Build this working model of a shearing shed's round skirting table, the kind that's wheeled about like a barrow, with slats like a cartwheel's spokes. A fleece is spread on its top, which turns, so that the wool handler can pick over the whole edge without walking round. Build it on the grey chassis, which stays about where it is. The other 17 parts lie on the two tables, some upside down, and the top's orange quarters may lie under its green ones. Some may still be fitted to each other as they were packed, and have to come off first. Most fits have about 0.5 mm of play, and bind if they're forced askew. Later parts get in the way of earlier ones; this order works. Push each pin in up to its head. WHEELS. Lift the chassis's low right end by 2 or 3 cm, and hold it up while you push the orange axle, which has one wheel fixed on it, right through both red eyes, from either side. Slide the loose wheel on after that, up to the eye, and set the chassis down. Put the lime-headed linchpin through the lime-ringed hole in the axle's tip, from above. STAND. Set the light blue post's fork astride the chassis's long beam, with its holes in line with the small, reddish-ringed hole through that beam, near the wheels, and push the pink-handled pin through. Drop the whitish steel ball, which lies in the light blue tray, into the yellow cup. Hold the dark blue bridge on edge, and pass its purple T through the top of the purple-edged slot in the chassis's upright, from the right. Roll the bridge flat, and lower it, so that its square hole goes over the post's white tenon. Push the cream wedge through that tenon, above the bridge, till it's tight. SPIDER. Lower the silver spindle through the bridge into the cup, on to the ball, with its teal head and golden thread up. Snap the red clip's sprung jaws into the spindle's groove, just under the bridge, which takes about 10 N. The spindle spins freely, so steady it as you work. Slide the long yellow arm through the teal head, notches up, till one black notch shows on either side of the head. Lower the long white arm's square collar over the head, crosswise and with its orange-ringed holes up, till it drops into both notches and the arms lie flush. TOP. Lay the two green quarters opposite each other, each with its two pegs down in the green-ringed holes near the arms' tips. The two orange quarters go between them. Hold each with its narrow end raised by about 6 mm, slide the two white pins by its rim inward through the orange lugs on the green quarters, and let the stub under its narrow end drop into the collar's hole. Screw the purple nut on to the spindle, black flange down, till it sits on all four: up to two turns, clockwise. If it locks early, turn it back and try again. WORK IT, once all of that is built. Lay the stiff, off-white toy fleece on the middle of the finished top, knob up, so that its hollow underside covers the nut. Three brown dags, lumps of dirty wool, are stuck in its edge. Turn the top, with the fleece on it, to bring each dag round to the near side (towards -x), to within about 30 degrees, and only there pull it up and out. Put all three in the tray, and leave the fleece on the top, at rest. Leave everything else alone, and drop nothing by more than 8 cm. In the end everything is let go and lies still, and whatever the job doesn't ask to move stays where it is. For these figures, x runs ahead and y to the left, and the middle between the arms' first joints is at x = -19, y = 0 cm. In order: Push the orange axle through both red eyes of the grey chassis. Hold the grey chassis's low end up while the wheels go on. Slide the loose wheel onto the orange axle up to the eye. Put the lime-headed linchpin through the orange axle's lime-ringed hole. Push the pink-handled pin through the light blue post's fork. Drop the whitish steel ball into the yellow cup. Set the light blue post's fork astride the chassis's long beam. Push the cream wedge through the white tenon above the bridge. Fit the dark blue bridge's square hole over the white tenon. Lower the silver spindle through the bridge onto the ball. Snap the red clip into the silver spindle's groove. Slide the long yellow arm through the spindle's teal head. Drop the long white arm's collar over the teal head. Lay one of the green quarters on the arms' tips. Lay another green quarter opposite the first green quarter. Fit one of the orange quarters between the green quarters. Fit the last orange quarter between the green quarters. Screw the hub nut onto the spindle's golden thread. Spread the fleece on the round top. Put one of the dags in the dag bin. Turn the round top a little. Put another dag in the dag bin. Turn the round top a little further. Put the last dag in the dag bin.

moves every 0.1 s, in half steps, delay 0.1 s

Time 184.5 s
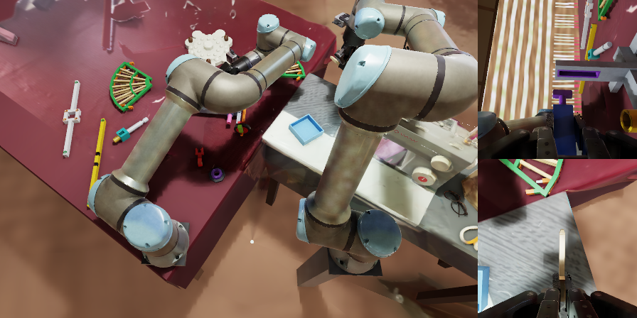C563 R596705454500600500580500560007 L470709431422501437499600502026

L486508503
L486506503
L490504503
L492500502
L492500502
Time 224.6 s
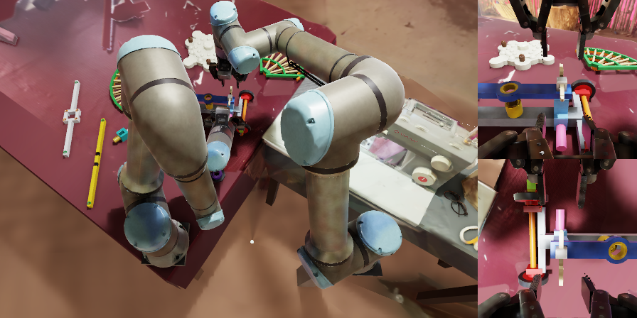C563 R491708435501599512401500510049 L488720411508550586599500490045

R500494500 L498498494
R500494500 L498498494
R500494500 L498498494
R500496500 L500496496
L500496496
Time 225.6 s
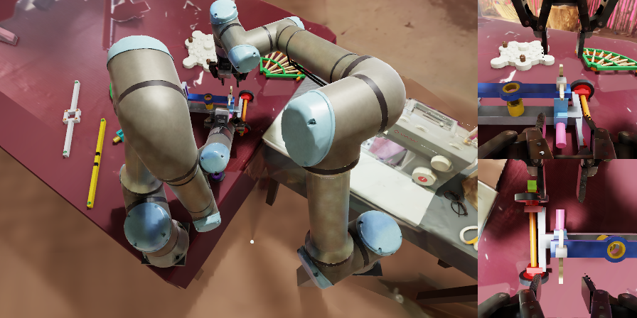C563 R491707435501599512401500510053 L488719409508550586599500490045

R500494498
R498498500
hold
hold
hold
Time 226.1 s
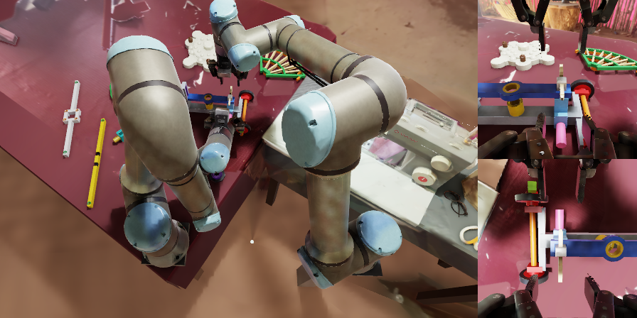C563 R491705435501599512401500510056 L488719409508550586599500490045

R500502500500502502500
R498504500500508504500
R496504498499516510500
R496502498499526516500
R496502498499534520500
R492500498497540524500
R490498499496546528500
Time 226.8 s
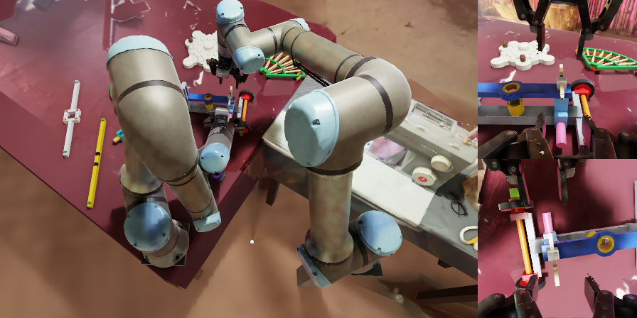C563 R489707434493599512404490527056 L488719409508550586599500490045

R490496497494552532500
R490492497492556535500
R490488497488558539500
R488484497486558541500
R490482495484560541500
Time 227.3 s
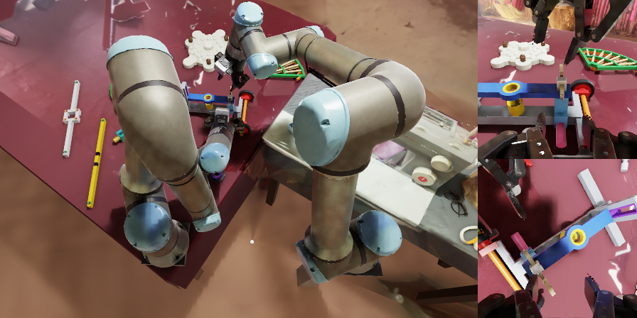C563 R486705434472595512429471564056 L488719409508550586599501490045

R490478493480560541500
R491474490478558541500
R491470488476554541500
R493466488476552539500
R495464488474548540500
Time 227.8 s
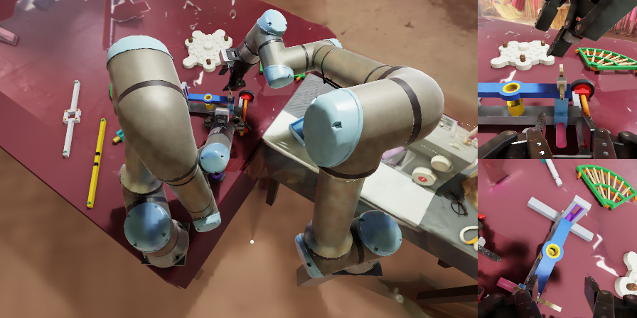C563 R484700431449585516475468592056 L488719409508550586599501490045

R497464486474544538500
R499466486474538536500
R499468484474534534500
R501470486478528529500
R501472486479524525500
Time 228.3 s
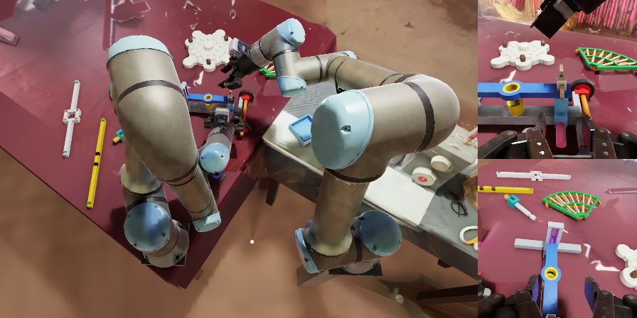C563 R483693428432571518513487598056 L488719409508550586599501490045

R503476490483518519500
R502482492487514515500
R502488496492508508500
R502494498498504504500
hold
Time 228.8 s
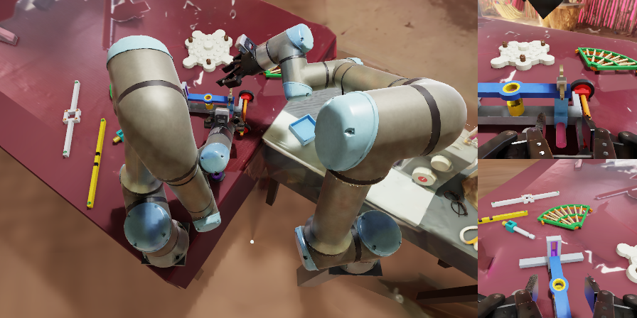C563 R483689426426564520525500597056 L488719409508550586599501490045

hold
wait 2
L494504500498500502500
L478510507492502506500
L453518515487502511500
L429524520481504515500
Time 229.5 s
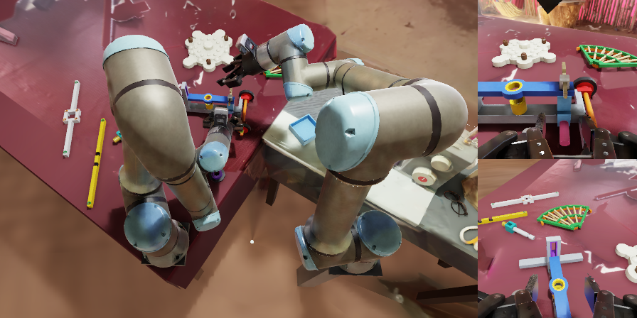C563 R483689426426564520525499597056 L486720410508553585599503489045

L411530519477506517500
L397530516473510520500
L386526511473512516500
L384518503473514514500
L385510495477516509500
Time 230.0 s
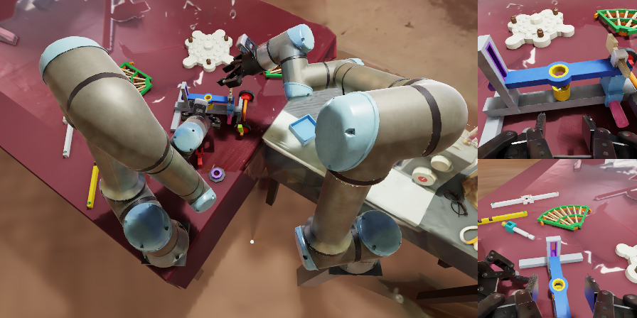C563 R483689426426564520525499597056 L464726413505569572597513481045

L393502488480518505500
L403496484484518501500
L417490483490518501500
L431486482494514498500
L449486485498512498500
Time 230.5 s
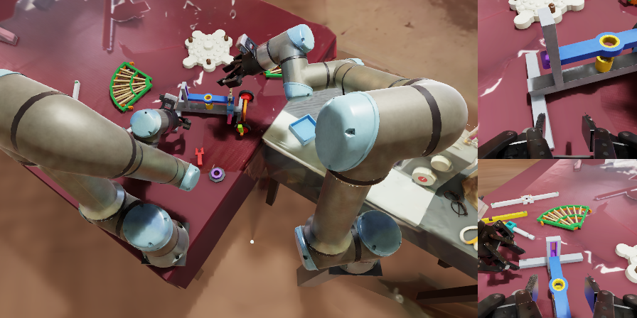C563 R483689426426564520525499597056 L441726410511578561593513467045

L469488490498506498500
L488494497
hold
hold
hold
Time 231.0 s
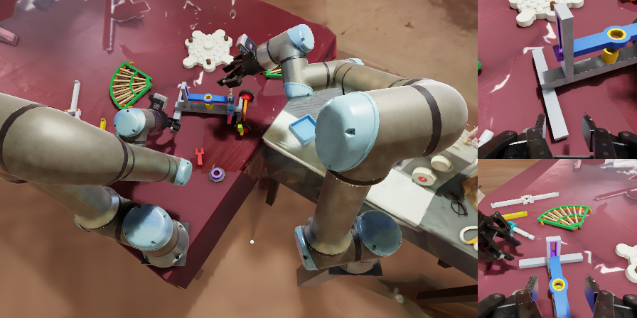C563 R483689426426564520525499597056 L436725408514579560592512463045

hold
L496502502500502502500
L480506505496504506500
L458512508491508511500
L436518510485510513500
L418520507479514515500
L402518502477516515500
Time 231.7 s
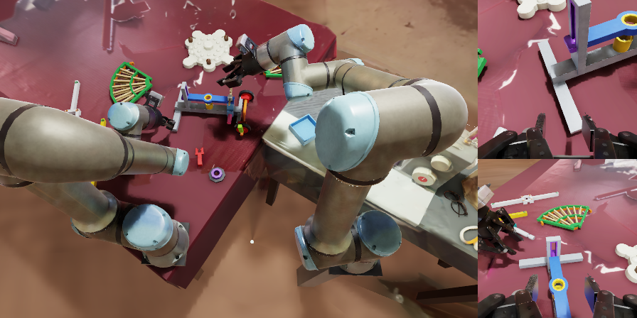C563 R483689426426564520525499597056 L428727410512583554589515457045

L389514494475518514500
L383508487477520509500
L380502477476520503500
L384496469480520499500
L392490462482518495500
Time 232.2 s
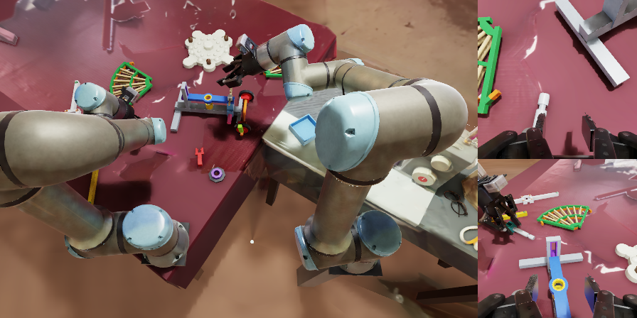C563 R483689426426564520525499597056 L403729407512593536581512442045

L405486459486516495500
L420484463490514493500
L440486469494510494500
L463492480498506494500
L485496491
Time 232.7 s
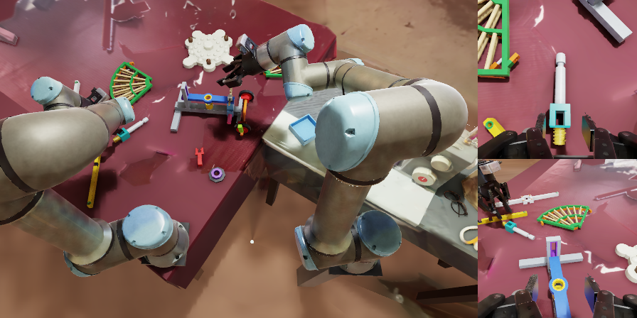C563 R483689426426564520525499597056 L384726399520595526574503432045

L496500496
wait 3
L502510502
L504518506
L506528508
L506530508
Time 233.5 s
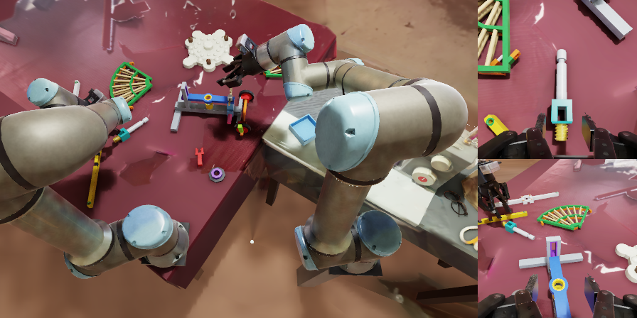C563 R483689426426564520525499597056 L383728399521594526574503432045

L506534508
L506534508
L506524504
L504522504
L506526506
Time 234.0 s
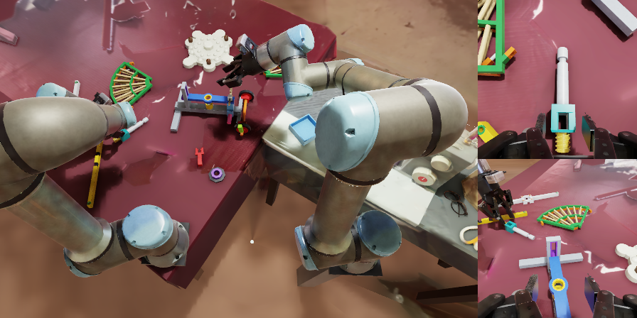C563 R483689426426564520525499597056 L385734401521594526574502432045

L506534508
L508532508
L506530506
L506522504
L502514500
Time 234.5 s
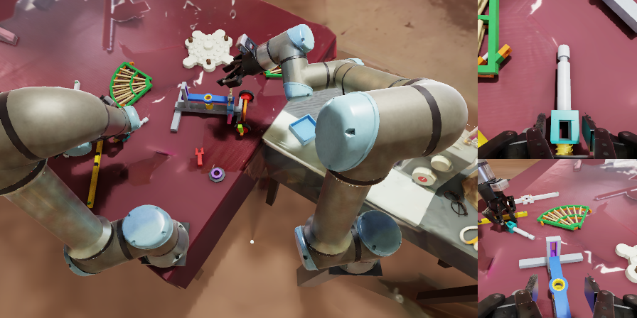C563 R483689426426564520525499597056 L386740403521594526574502432045

L502504500
hold
L500502498500502500460
L500502498500502500460
L500502498500502500460
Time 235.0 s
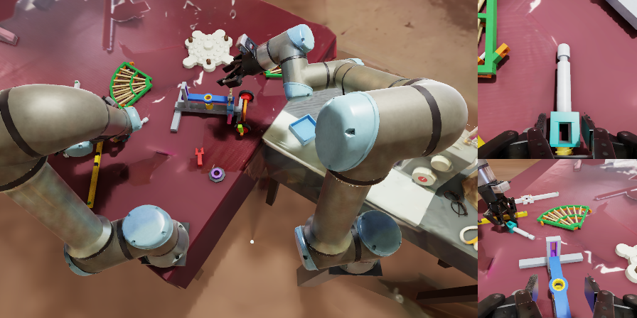C563 R483689426426564520525499597056 L386741403521594526573503432038

L502502500500500500467
L500502500500500500467
L500502500500500500467
hold
hold
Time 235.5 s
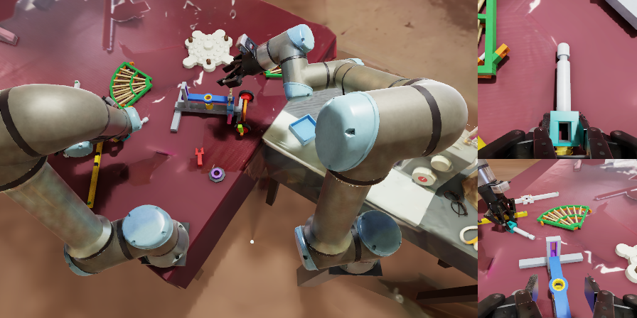C563 R483689426426564520525499597056 L386741403521594526573503432033

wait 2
L500498498
L500494498
L500482498
L498470500
L496464500
L496464498
L496464498
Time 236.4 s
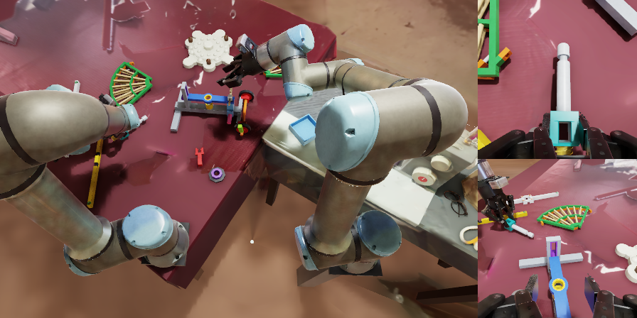C563 R483689426426564520525499597056 L386737402521594525573502432033

L496462498
L496464500
L498468500
L498470500
L498468498
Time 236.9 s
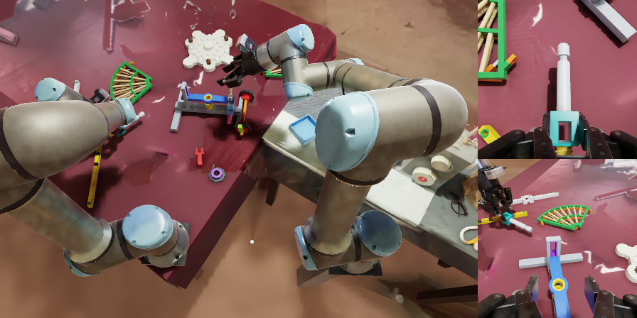C563 R483689426426564520525499597056 L386730402521594525573502432033

L496476500
L498488502
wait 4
L502496502500498498490
L510496501498494496490
L522492503493488490490
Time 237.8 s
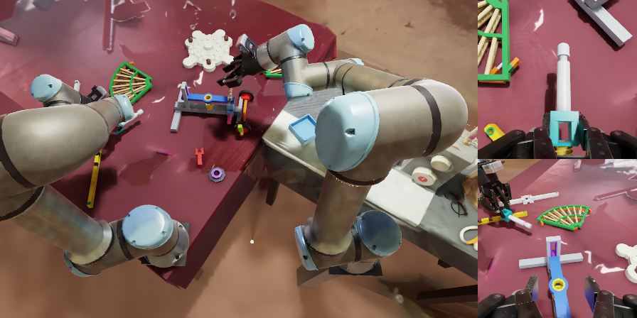C563 R483689426426564520525499597056 L386726402521594526574502432033

L536488504489484485490
L548482505487478477490
L558478505482472473490
L568474502478466471490
L576470502474464469490
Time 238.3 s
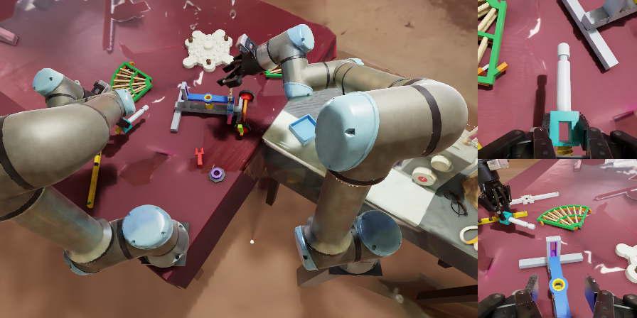C563 R483689426426564520525499597056 L395723402532593520582484446033

L582464499470460468490
L584458499466458466490
L586452497460456466490
L588448495458456466490
L588442493454456467490
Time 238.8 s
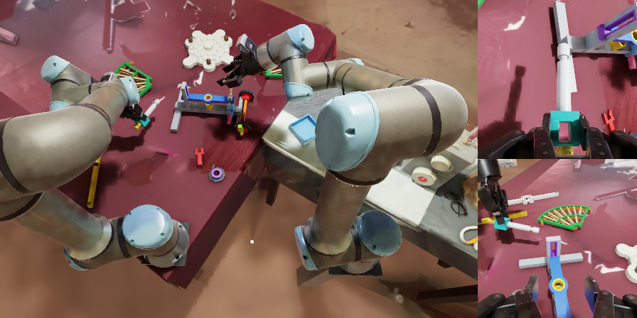C563 R483689426426564520525499597056 L414715402550586510586452482033

L586440491452456469490
L584438489448458471490
L579438487448460475490
L573436488449464477490
L568438490451466481490
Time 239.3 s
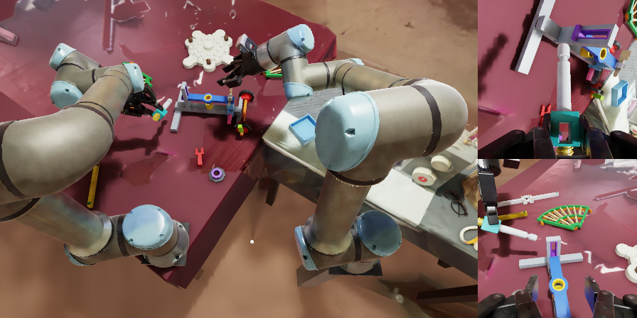C563 R483689426426564520525499597056 L433701400567574498571436531033

L562442490453470483490
L554448491457472486490
L544454491463478488490
L536462494469482492490
L526470494478488493490
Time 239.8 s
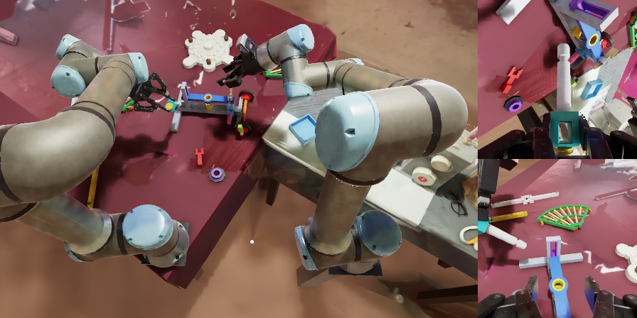C563 R483689426426564520525499597056 L445690397577563490553446566033

L516480497486492497490
L508490498494496498490
L502496500
hold
hold
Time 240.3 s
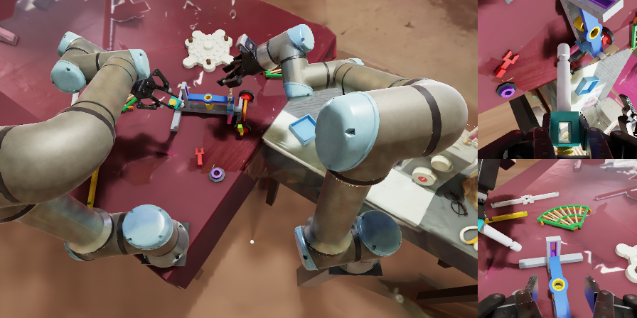C563 R483689426426564520525499597056 L448687397579561489548451572033

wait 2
L505498510496498498490
L520494535484492495490
L540490570467484492490
L558490599451476491490
L571494614441474489490
L577502618437474490490
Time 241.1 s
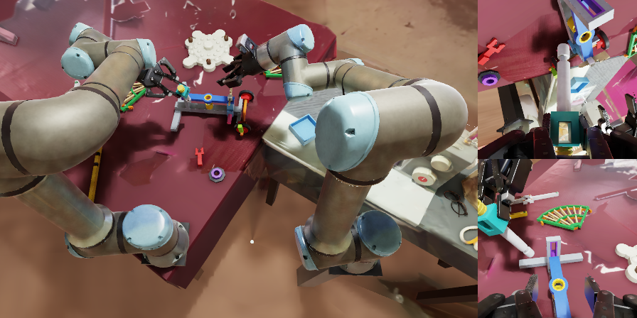C563 R483689426426564520525499597056 L455685410583554485538465586033

L577508610439478490490
L563512590449482493490
L543510558466488496490
L521506525484494499490
L506502506
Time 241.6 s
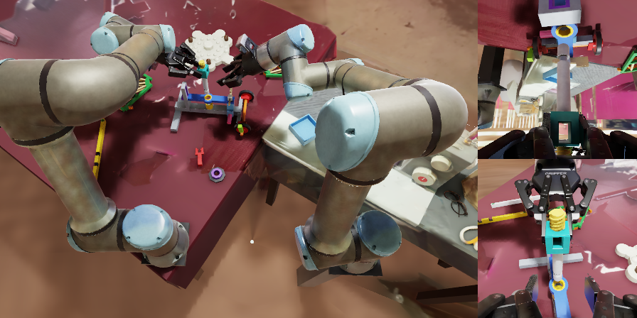C563 R483689426426564520525499597056 L468686430588542480523499597033

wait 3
L500506500
L500508500
L500512502
L500512500
L498512500
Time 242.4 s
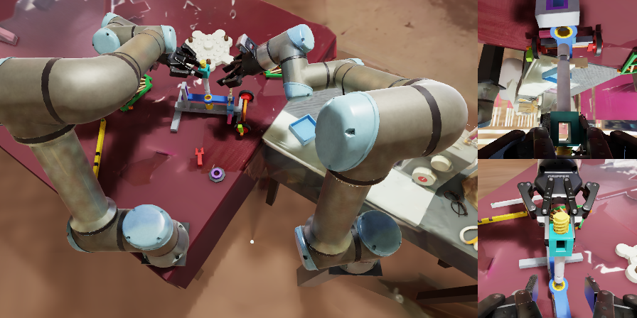C563 R483689426426564520525499597056 L469687431588542480522500597033

L498510500
L498510500
L498510500
L498508498
L498508500
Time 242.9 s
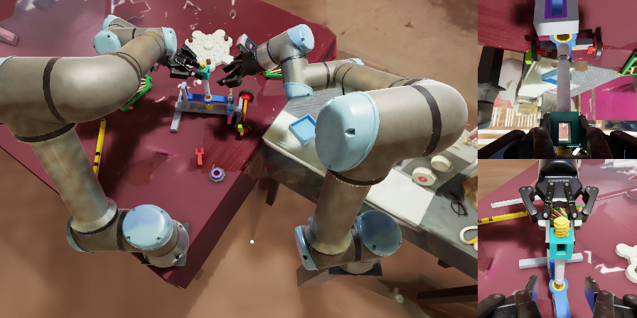C563 R483689426426564520525499597056 L469689431589542480522500597033

L500508500
L500510500
L500508500
L498508498
L498508498
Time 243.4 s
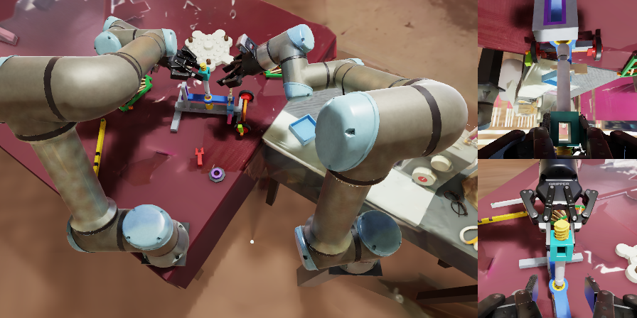C563 R483689426426564520525499597056 L469690431589542480522500597033

L498508498
L500508500
L500506500
L500508500
L500508498
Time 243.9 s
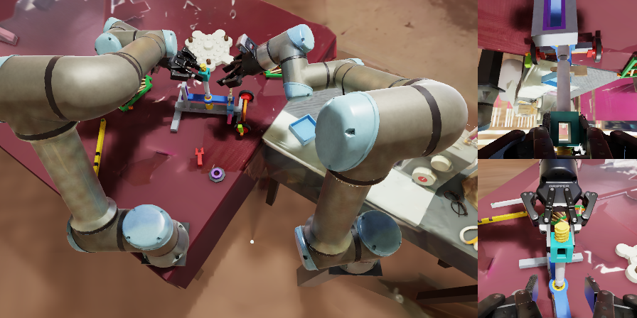C563 R483689426426564520525499597056 L468691431589542480522500597033

L500506498
L500504498
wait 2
L498504498
L498504498
L498506498
L500506500
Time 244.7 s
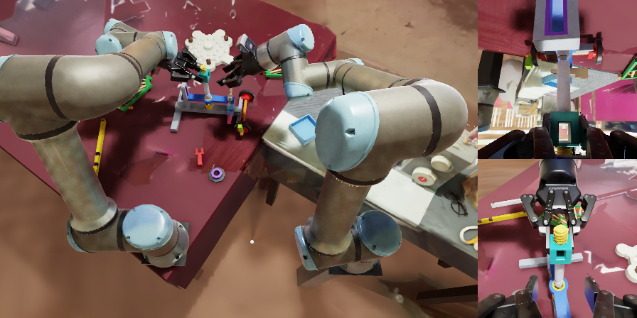C563 R483689426426564520525499597056 L468692431588542479522500597033

L500506500
L500506500
L500508500
L500510500
L500512500
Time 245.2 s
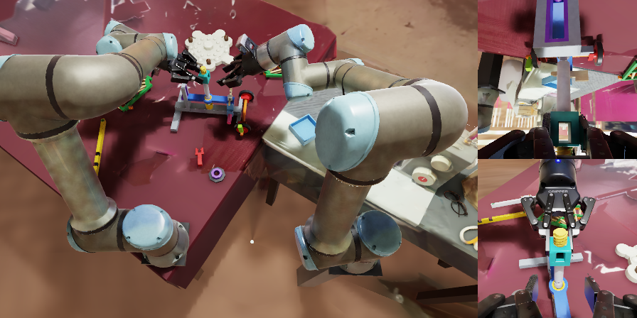C563 R483689426426564520525499597056 L468694431588542480522500597033

L500514500
L500516500
L500516500
L500512500
L500512500
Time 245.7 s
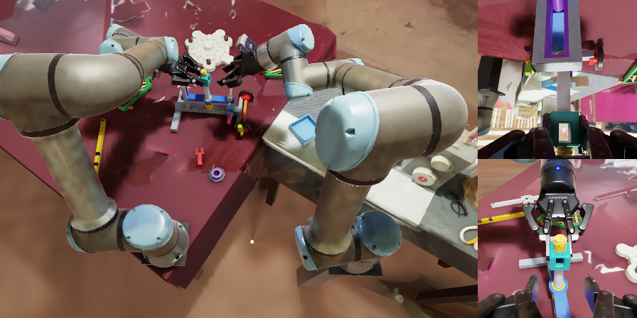C563 R483689426426564520525499597056 L468697431588542480522500597033

L500510500
L500512500
L500508500
L500508500
L500506500
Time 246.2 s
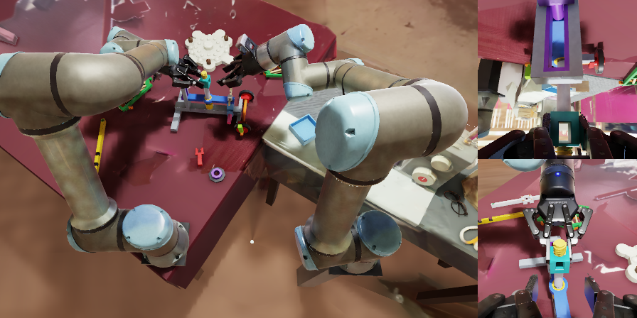C563 R483689426426564520525499597056 L468699431588542480522500597033

L500508500
L500504500
L500504500
L500504500
L500504500
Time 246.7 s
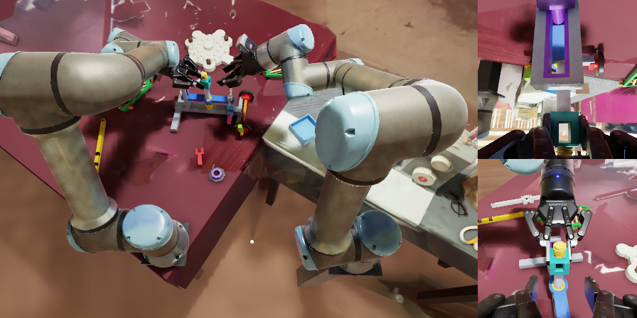C563 R483689426426564520525499597056 L468701431588542480522500597033

L500504500
L500504500
L500506500
L500506500
L500506500
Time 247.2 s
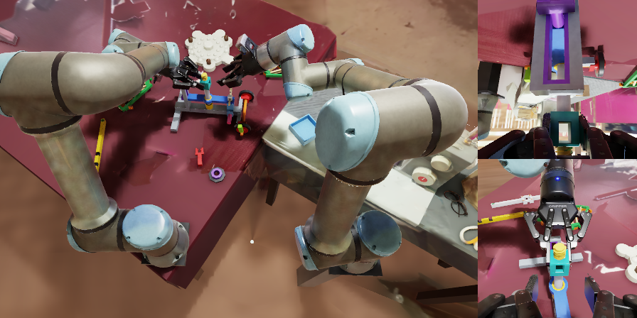C563 R483689426426564520525499597056 L468702431588542480522500597033

L500504500
L500506500
L500506500
L500506500
L500504500
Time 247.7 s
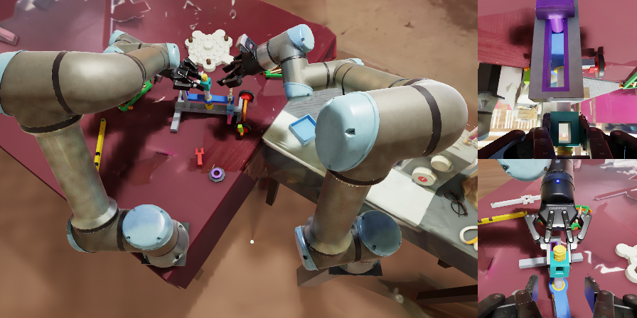C563 R483689426426564520525499597056 L468703431588542480522500597033

hold
hold
hold
hold
hold
L500502500
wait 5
L500502500500500500514
L500502500500500500514
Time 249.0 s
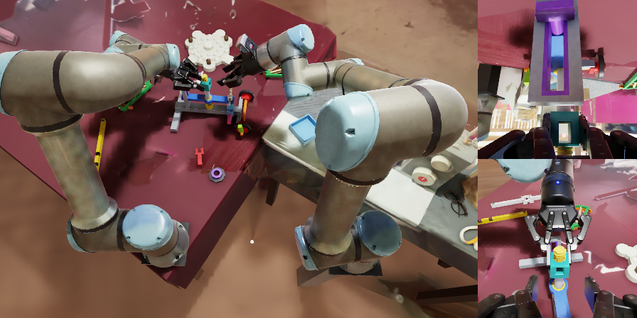C563 R483689426426564520525499597056 L468703431589542480522500597033

L500502500500500500514
L500500500500500500509
hold
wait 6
L494496502
L488494503
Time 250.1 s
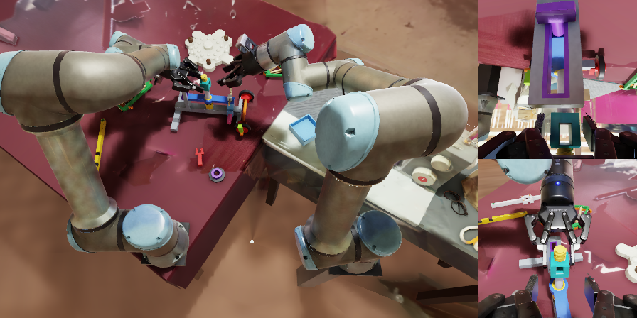C563 R483689426426564520525499597056 L468704431588542479522500597047

L478490505
L474488506
L470486508
L472486504
L472484498
